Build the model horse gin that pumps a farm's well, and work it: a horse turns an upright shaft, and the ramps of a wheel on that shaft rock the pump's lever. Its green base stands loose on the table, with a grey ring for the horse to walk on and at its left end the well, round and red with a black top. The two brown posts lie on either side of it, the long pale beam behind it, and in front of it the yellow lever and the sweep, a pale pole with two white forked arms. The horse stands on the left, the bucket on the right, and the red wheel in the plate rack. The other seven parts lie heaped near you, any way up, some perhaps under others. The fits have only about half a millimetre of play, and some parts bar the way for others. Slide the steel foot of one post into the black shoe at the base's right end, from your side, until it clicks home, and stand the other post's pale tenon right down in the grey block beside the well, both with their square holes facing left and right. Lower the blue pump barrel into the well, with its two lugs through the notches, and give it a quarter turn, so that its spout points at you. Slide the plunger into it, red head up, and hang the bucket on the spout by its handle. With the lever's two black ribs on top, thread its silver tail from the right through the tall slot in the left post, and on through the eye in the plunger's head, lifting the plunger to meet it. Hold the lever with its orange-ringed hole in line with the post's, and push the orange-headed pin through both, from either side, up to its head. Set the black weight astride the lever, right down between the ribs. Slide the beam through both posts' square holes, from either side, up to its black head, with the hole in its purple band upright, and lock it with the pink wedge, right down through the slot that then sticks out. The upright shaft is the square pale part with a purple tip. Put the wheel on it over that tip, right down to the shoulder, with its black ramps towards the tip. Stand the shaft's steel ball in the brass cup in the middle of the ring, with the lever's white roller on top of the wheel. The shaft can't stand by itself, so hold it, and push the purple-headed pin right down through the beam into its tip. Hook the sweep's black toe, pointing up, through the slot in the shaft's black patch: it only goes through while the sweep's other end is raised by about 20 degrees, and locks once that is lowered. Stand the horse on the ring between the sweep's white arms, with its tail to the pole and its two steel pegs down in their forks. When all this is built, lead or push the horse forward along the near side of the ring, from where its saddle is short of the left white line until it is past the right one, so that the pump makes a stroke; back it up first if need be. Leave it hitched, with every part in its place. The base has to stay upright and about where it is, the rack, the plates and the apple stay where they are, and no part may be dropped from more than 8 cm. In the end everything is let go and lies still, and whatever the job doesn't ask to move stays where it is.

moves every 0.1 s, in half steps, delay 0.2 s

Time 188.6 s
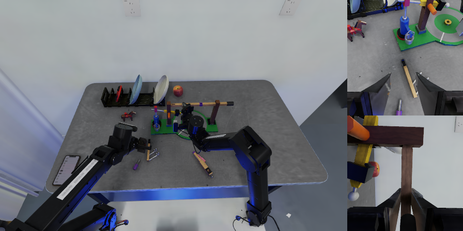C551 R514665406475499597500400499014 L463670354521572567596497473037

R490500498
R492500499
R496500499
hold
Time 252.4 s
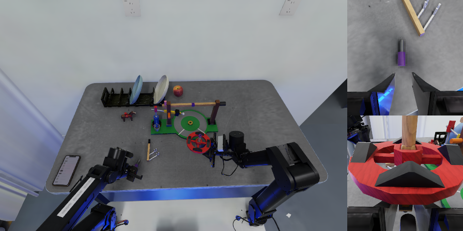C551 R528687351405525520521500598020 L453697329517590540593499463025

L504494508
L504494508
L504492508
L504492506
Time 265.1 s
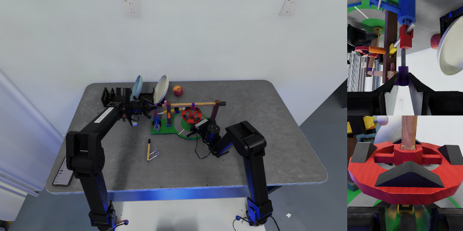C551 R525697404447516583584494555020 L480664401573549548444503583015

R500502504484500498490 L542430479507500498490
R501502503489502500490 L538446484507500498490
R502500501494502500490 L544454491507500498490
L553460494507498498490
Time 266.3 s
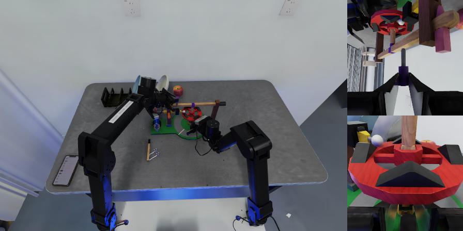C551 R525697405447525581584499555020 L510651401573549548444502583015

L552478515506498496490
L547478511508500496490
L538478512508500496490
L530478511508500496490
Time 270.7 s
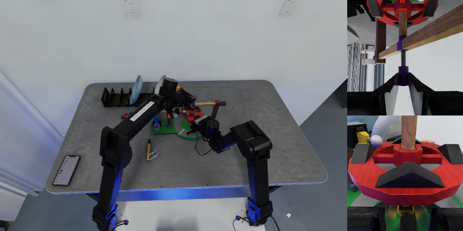C551 R525697405447525581584500554020 L528655405573547549444500583015

hold
hold
L500506500
L500512500
L500514500
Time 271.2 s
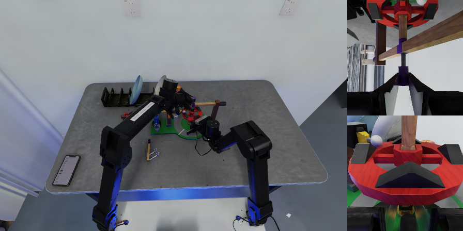C551 R525697405447525581584500554020 L528656405573546550444500583015

L500512500
L500512500
L500514500
L500516500
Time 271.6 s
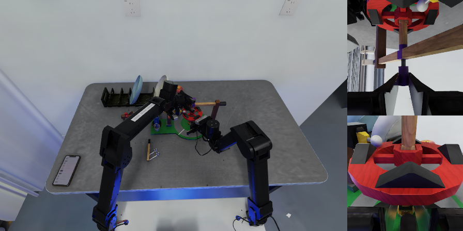C551 R526696405447525581584501554020 L528658405573546550444500583015

L500518500
L500512500
L500508500
L500506500
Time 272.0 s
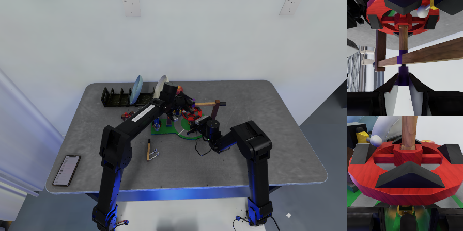C551 R526697405447525581584500554020 L528660405573546550444500583015

L500504500
L500504500
L500504500
L500504500
L500504500
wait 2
R500500500500500500516 L499502502499500502514
R500500500500500500516 L500502500499500502512
R500500500500500500513 L498502499501500503510
hold
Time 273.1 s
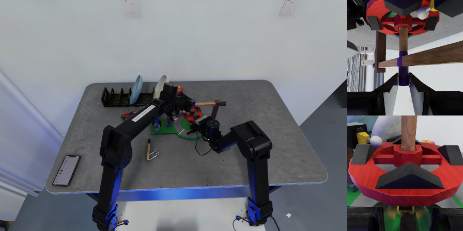C551 R526697405447525581584500554033 L529661405573547549444501583025

hold
L499496502
L499496502
R513494477 L478482485
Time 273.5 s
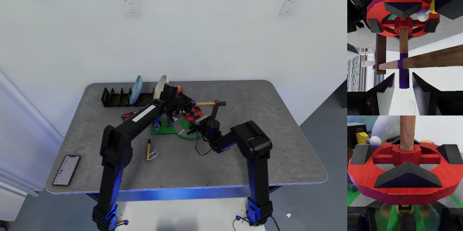C551 R526696405447525581584500554034 L528661405573547550444500583026

R527490455 L457470471
R520482441498506499500 L443478468507506511500
R503480433496512500500 L440498471511512523500
R494488453496510500500 L462514477505510521500
R477498464492516499500 L471518481506510519500
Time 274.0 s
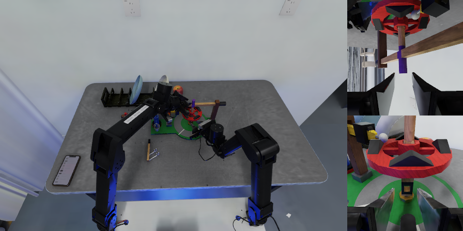C551 R529694394450527582586500552034 L519657400571549550446493584026

R461504460488524498500 L470518483509512522500
R451504454486524497500 L465516485510510525500
R456508456486526497500 L462516486510510525500
R456508456486528497500 L462518486509510527500
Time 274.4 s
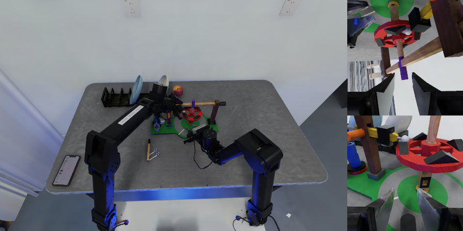C551 R521694386459532585590501543035 L513659397567556548453482586026

R453506455488526498500 L462518486509510527500
R455504454489524496500 L462518486511510528500
R455504454489522496500 L462518488511512528500
R455506454489522496500 L461516490512510526500
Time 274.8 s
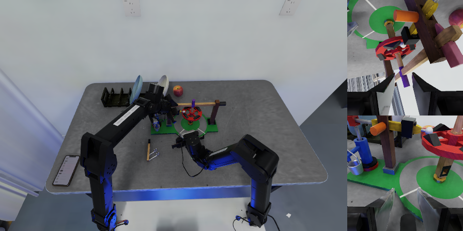C551 R510695377472539588596502530035 L507661394561563548462469587026

R457508454491520497500 L461516490512510526500
R457512450489520496500 L462516488511510528500
R456512452491518497500 L463516491511510528500
R456510452492518497500 L463516491511510528500
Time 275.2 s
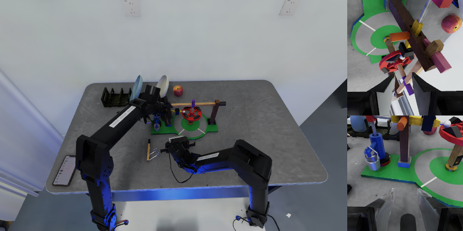C551 R499695368482544588598502519035 L500664392554568549474458587026

R459510451493516495500 L460516492511510528500
R459508451493514495500 L462516492511510528500
R458508452495514496500 L462516492511510528500
R456508452495514496500 L462516492511512528500
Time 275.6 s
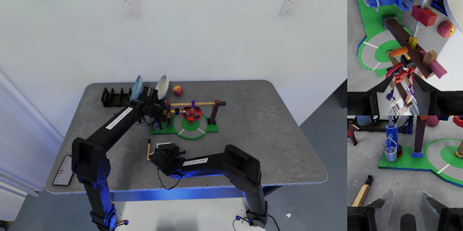C551 R488695359489548587599502512035 L493666390546573551487449585026

R458506452495512496500 L462514494511510528500
R459506451498510495500 L462514494511510528500
R458508452500508496500 L462514494511510528500
R460508453500506496500 L463512497512510526500
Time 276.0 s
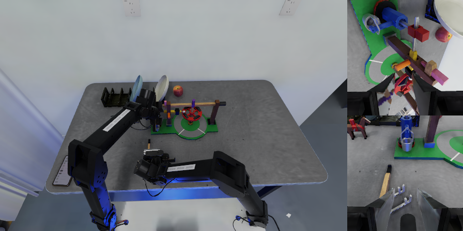C551 R477696350494551586600502506035 L487669389537576553501442582026

R466520488500506496500 L456512499514512531500
R473532520502504494500 L451514499517514536500
R491526524502504494500 L447516500520516539500
R501508513 L449516500519516541500
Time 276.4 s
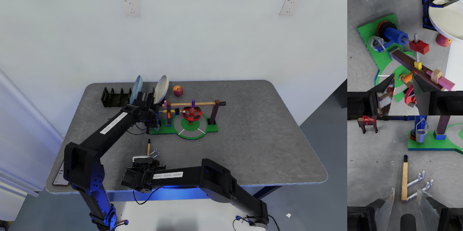C551 R468700345495552585600502505035 L480671388528578556518438576026

R501496503 L448514502519516541500
L447512504520514539500
R504500501 L449512507520514539500
R504500500 L450510507520516539500
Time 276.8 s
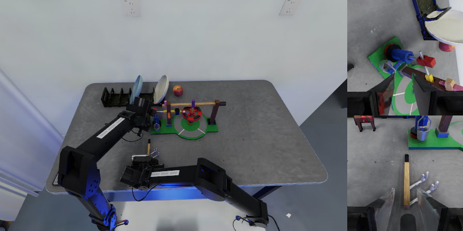C551 R468701347496552585600501503035 L471675387515577562541438567026

R504500501 L450510507520516539500
L450510509521516540500
L451510512521516540500
L453508512520516539500
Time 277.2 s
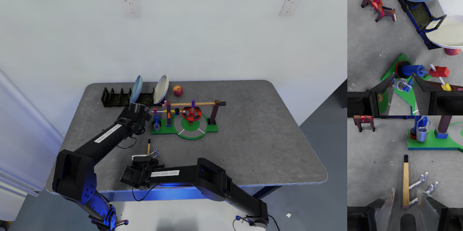C551 R469701347497551586600500503035 L462678387505572569561443555026

L453506512520514539500
L453506512519514541500
L454506515521516542500
L454506515521516540500
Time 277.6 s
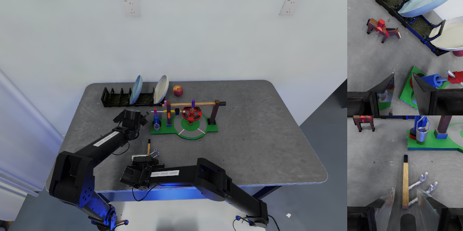C551 R469701347497551586600500503035 L453682388496564577579455542026

L456504516520516539500
L457504518520516539500
L457504518520516539500
L459504519522516538500
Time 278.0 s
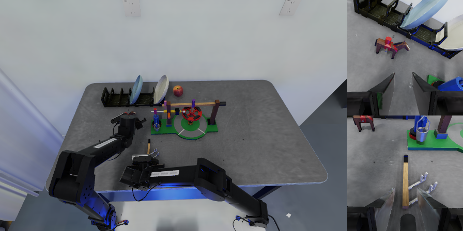C551 R469701347497551586600500503035 L445685390490554584591472529026

L462504522522518538500
L466502524520518537500
L479496516514512525500
L490494520510508512500
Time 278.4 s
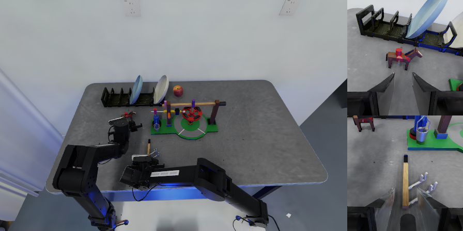C551 R469701347497551586600500503035 L437688393486542590598492519026

L495498524506506507500
L495504524505504504500
L496500522506502502500
L498498518504502501500
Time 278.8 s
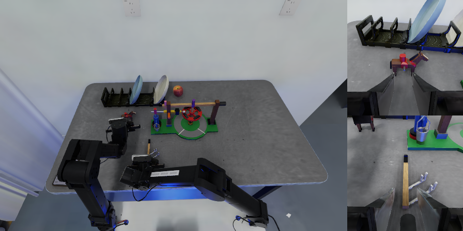C551 R469701347497551586600500503035 L435689397486538592599498515026

L498498518
L498500516504504501500
L498502516
L499498515504502501500
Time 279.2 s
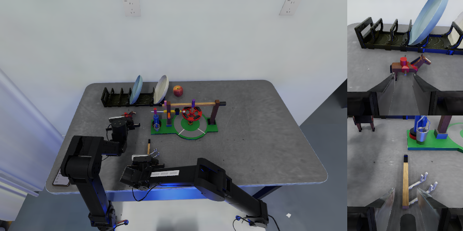C551 R469701347497551586600500503035 L434690400486537592599499515026

L501494509
L500494504
L501496503
L501496503
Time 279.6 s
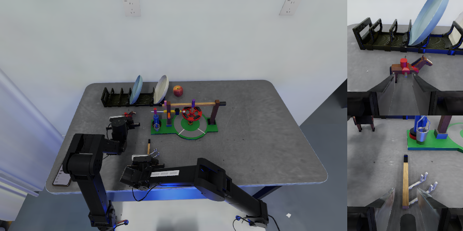C551 R469701347497551586600500503035 L434691401487537592599500514026

L501496503
L501496503
hold
hold
hold
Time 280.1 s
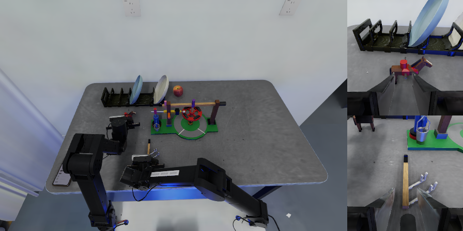C551 R469701347497551586600500503035 L434690402487536592599500514026

hold
R500510517500500500491 L498506518500502500495
R499518532500500500491 L495510532501502503495
R499518532500500500495 L494510528
R498516527 L495508524
R495514519 L498506523
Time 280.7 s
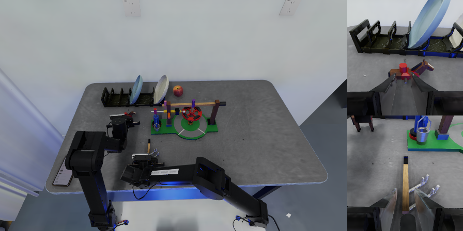C551 R469703352498550586600499503026 L433692406487535593599500513022

R497516520 L497508520
R498514518 L498508516
R497510514 L498506512
R495508513 L498506510
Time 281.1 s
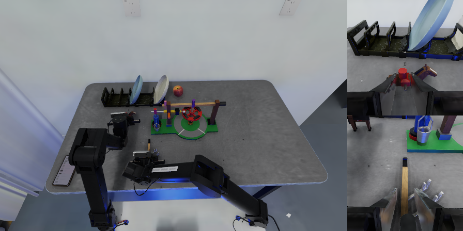C551 R469705355498550586600499503026 L433693410487535593599501513022

R495510513 L496508511
R496510516 L496510511
R497510514 L498508510
R497506509 L500506506
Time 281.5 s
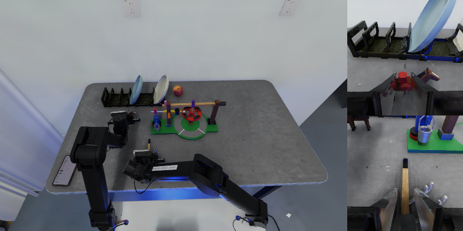C551 R469707357498550586600498503026 L432693413487534593599500513022

R496502505 L499506502
R495502502 L501506498
R497502501 L499506497
L499504497
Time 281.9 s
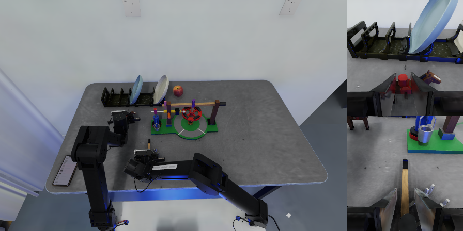C551 R469707358498550586600498503026 L432693414487534593599500513022

R497502501 L501504498
L501504498
hold
hold
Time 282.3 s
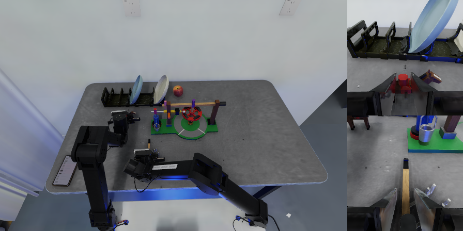C551 R469707358498551586600499503026 L432694413487535593599501513022

hold
R500500500501502503474 L500502500500500500478
R500500500499502502474 L500502500500500500478
R500500500500500500488 L500500500500500500487
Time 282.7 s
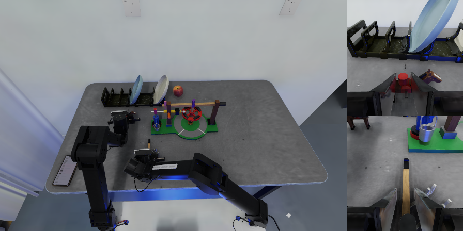C551 R468707358497551586600499503013 L432694413487535593599501513013

R500500500500500500492 L500500500500500500487
R502502501500500500492 L500502500500500500487
R500500500500500500492
R504476501 L501478498
R506450502 L503454497
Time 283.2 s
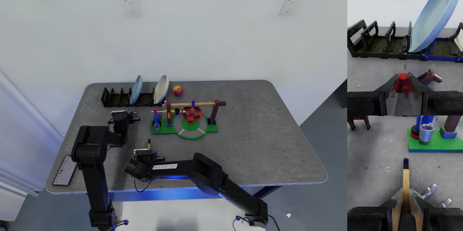C551 R468707358497551586600500503009 L432694413487535593599501513014

R532448512496494499492 L522454480500510500490
R556464521492488497492 L542468467503520499490
R556482523492486497492 L548486462500522500490
R553486524494484500492 L550488463502522501490
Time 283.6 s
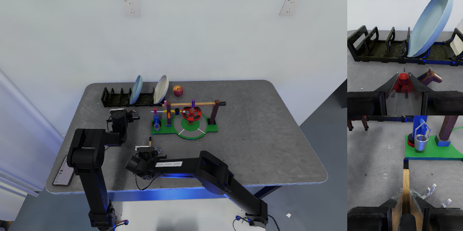C551 R474701359495554584600499507009 L435688409492536593600501508014

R554486520494482500492 L553486460504524500490
R557486523494482500492 L556490457504526500490
R559484526492482499492 L556488457504526500490
R559486526492482499492 L558486458504526500490
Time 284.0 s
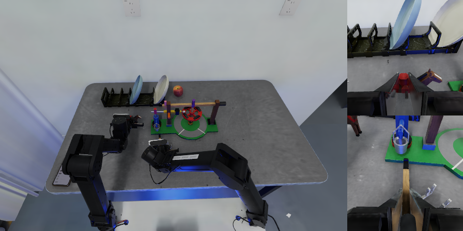C551 R488699364489558580599498515010 L445689401506537593600500493014

R557486525494482500492 L556486459504526500490
R559486524494480500492 L556486457504526500490
R559484524494480500492 L557488455504526500490
R557484525494480500492 L557488455504526500490
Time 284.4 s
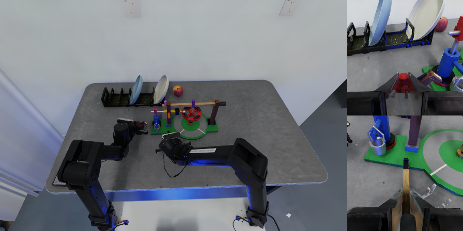C551 R501698369483564575597497524010 L455688392521537590597500477014

R557486523494480498492 L556488457504526500490
R559486524492480497492 L557488455504526500490
R559484524494480500492 L557488455504526500490
R560486522492480499492 L552488457504524500490
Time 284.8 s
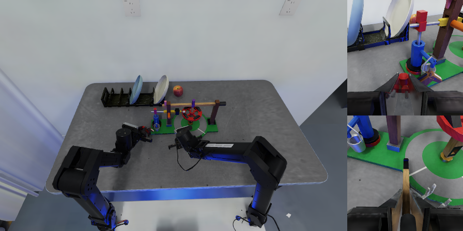C551 R514696374477568569594498534010 L466688382536537586592499462014

R561490520492480497492 L548488462505522498490
R560490518492480497492 L545490464503520497490
R533492508496484499492 L529488479504512500490
R527490508496486499492 L513488494504506500490
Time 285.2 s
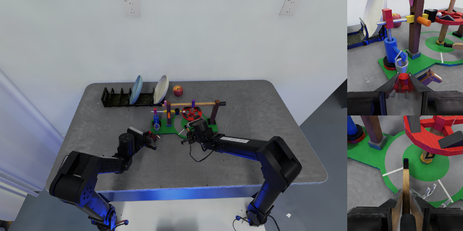C551 R528695379472572563591499542010 L475688374548537580586499449014

R526490510496486499492 L502490501
R533488514498488499492 L502492501
R525488513499488502492 L502492501
R515488510499488502492 L502492501
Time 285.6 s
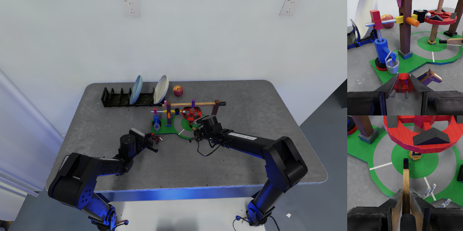C551 R535695381470575559588498547010 L476688373550536579585499447014

R510488508499490502492 L501492503
R503490510500494500492 L501494503
R498492512
R494492515499494502492
